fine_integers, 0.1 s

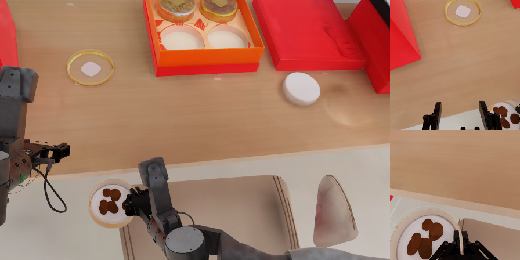R 473 28 -53, 77 7 -63, -1 -99 -12, 4. L 569 178 103, 56 -31 -77, -46 -89 1, 62. Camera 209 148 708, 41 -36 -84, -43 -89 18
47343,2752,-5277,-27448,825,-13023,380,56875,17820,10272,27215,-6604,9767,6160

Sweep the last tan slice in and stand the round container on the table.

43529,303,-3402,-27746,521,-12971,0,57749,20238,11260,26219,-8329,10103,7018
